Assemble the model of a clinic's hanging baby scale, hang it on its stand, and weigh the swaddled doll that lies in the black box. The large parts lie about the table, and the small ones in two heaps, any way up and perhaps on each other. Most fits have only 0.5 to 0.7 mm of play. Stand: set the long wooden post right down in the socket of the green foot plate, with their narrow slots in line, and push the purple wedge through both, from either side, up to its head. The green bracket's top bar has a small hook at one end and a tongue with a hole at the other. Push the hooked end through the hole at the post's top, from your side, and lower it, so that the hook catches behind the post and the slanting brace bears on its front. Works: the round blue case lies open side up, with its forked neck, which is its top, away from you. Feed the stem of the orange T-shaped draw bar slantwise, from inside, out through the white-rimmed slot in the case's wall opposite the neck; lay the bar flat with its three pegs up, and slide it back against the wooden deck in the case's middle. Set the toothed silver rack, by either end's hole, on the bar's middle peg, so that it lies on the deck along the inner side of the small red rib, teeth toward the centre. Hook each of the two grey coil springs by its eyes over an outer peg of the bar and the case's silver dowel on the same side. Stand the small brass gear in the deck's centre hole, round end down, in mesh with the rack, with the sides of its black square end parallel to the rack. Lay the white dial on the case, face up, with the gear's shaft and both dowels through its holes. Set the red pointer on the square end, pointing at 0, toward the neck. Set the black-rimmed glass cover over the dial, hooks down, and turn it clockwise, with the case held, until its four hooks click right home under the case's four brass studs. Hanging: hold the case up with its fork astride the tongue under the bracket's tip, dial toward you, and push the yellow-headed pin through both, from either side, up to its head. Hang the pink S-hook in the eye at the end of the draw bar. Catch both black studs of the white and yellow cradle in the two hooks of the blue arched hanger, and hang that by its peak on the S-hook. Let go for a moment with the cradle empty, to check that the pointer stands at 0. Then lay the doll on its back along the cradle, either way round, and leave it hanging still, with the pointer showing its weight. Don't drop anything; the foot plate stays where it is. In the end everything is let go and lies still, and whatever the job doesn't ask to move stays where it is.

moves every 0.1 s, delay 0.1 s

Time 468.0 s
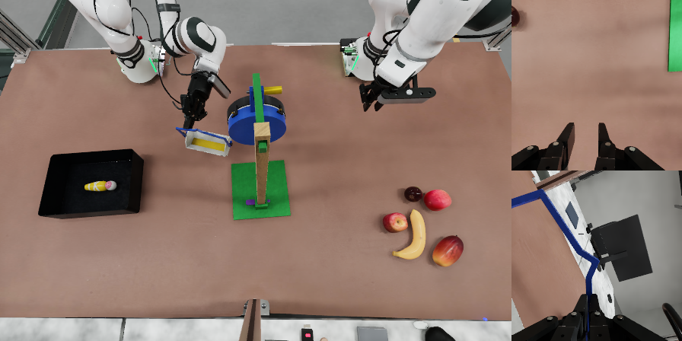C570 R440676351477513404466406495006e410588490 L583658357501600501400501499029e628562466

R564501491486488505494
R565505485487489505494e541564514
R565508481487489505494e542567509
R563512479487489505494
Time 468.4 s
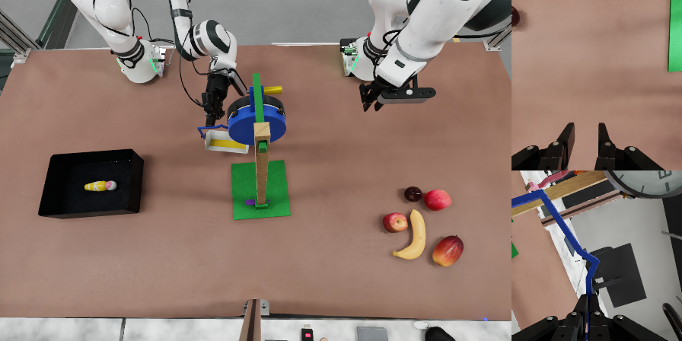C570 R460676351489503401469405501006e417599494 L583658357501600501400501499029e628562466

R562516479488488505494
R553519476489489505494
R545520474491490505494
R531517473493493504494
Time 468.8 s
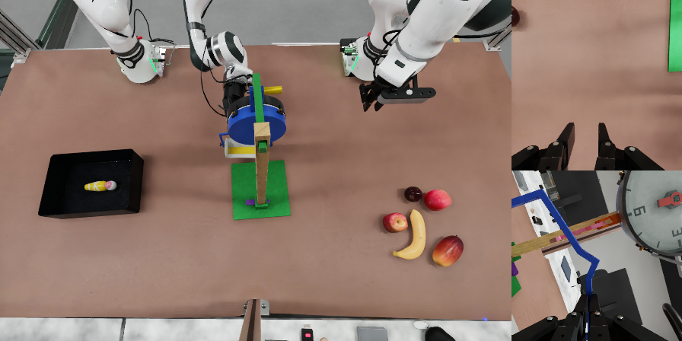C570 R477678347500492400471405508006e426613493 L583658357501600501400501499029e628562466

R521515473495495503494
R511512477497497502494
R505509481
R501507487
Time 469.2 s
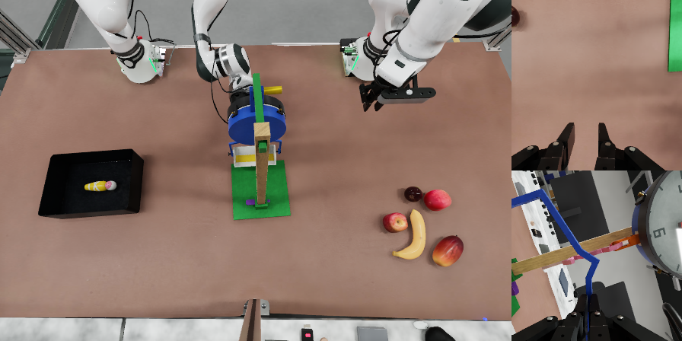C570 R484681341505487401472405511006e431622490 L583658357501600501400501499029e628562466

R499506492e504516500
R499506495e503515502
R498505496
R498504495
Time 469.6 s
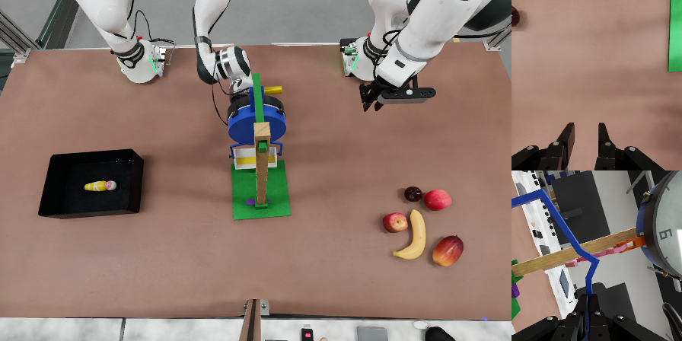C570 R485682339506488401472404510006e432624489 L583658357501600501400501499029e628562466

R497503495
R497502495
R498501496
R499500498
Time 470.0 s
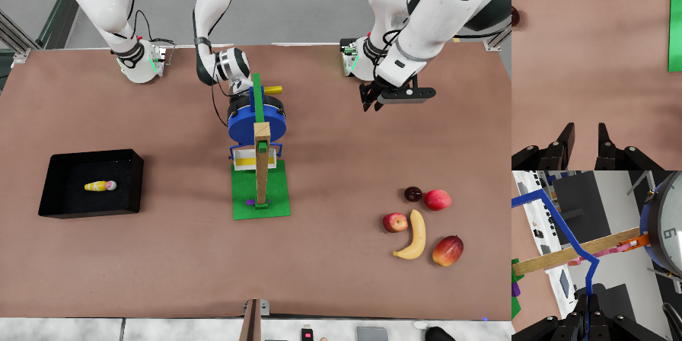C570 R484683338507487401473404510006e433625489 L583658357501600501400501499029e628562466

hold
hold
R498500502
R498500502
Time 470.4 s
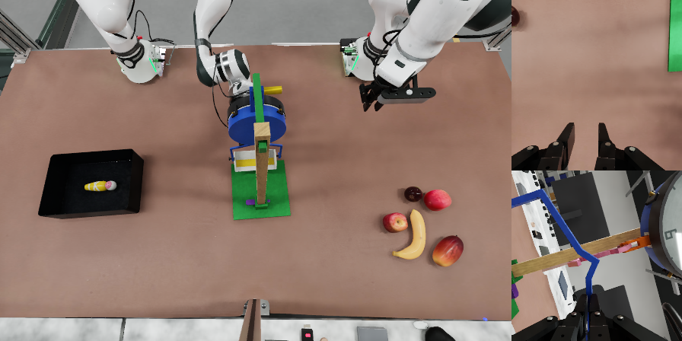C570 R485683338507486401473404511006e433628490 L583658357501600501400501499029e628562466

R498500502
R498500502
R499500502
R500501500
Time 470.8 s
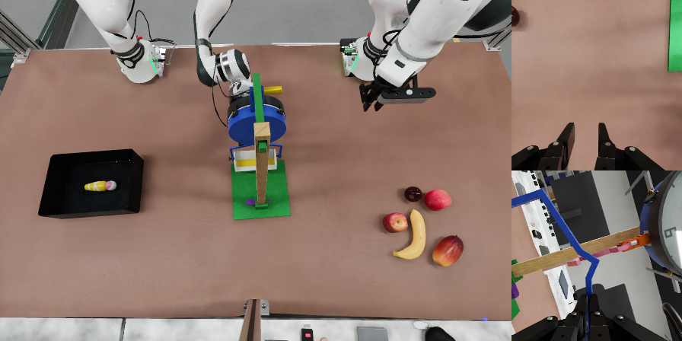C570 R484683338507486401472405511006e433628489 L583658357501600501400501499029e628562466

R500501498
R501502494
R502502490
R502502486
R503502482
R503503482
R503503483
R504503486
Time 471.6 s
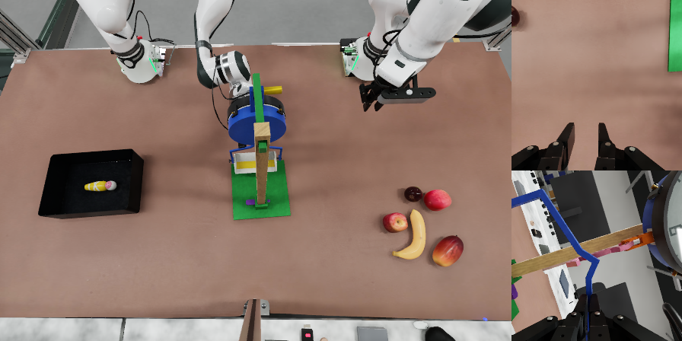C570 R484683335505487401472405511006e434628488 L583658357501600501400501499029e628562466

R504502488
R504502491
R504503492
R504504493
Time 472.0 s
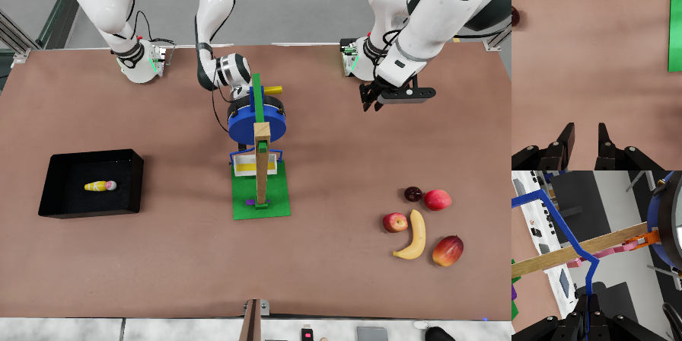C570 R484683333505487401472405511006e435629486 L583658357501600501400501499029e628562466

R503506494
R503507494
R503508493
R503510493
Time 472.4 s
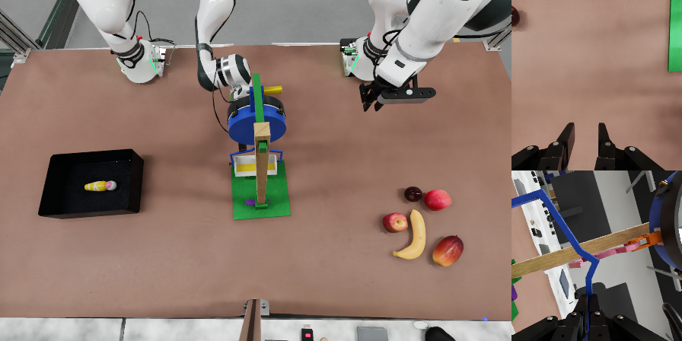C570 R485684333506487401472405511006e435629486 L583658357501600501400501499029e628562466

R502512492
R502514492502499501494
R502515493504499501494
R502513494504499500494
